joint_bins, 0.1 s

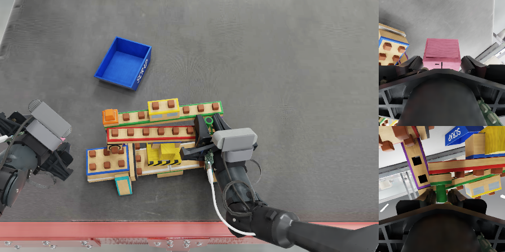R joints 46 87 -33 43 -53 -12, 352 -79 177, 96 26 -12, -22 94 27, 18. L joints -9 65 -53 13 38 27, 323 248 184, 71 -2 -71, 52 70 50, 63. Camera -6 -4 840, 46 -5 -88, -4 -100 3

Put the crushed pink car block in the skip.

127 130 129 126 126 133 42 131 132 124 124 128 126 180
